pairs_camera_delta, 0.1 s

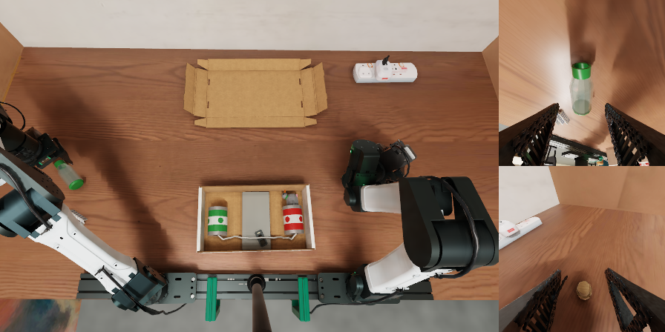R 405 -21 778, 79 -33 51, 51 82 -26, 62. L -524 7 757, 9 44 89, 72 -65 25, 68. Camera 790, 1 -32 -95

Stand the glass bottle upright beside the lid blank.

R: position x=+0 y=+0 z=+3 rotation rx=+0.1 ry=-0.1 rz=-0.1 grip=-1 | L: rotation rx=+0.1 ry=+0.0 rz=-0.1
